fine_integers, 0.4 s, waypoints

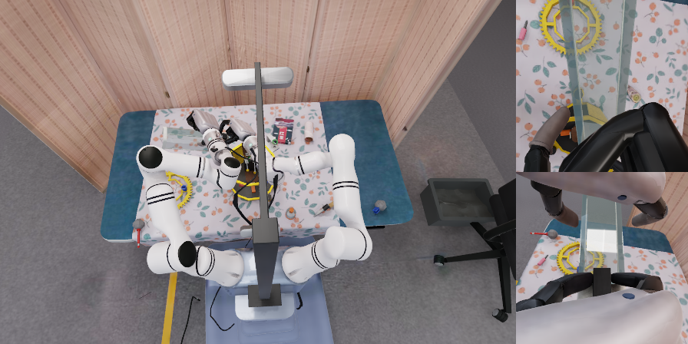R 468 129 341, 4 88 -47, 99 3 15, 19, tips -7 99 117, -21 115 147, -26 82 95, -39 82 75, -57 86 66. L 462 200 372, 16 21 -96, 99 3 17, 72, tips 21 81 130, 35 148 142, 39 81 90, 54 82 79, 65 87 60. Camera -183 14 1245, 48 -2 -88, -6 -100 -2
46753,12887,34149,-14856,-16834,-10557,1925,-720,9883,11684,-2143,11536,14669,-2647,8212,9484,-3937,8233,7530,-5651,8632,6628,46227,20003,37233,-21297,-22283,-4124,7192,2105,8119,12968,3538,14766,14156,3893,8141,8990,5420,8223,7860,6507,8712,6029

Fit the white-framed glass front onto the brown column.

46782,12909,34124,-14855,-16814,-10565,778,-720,9882,11685,-2142,11519,14663,-2647,8212,9483,-3937,8233,7530,-5651,8632,6628,49662,21861,41073,-22127,-22776,-5029,7947,2097,8145,12948,3543,14745,14157,3892,8141,8987,5416,8222,7853,6506,8712,6027
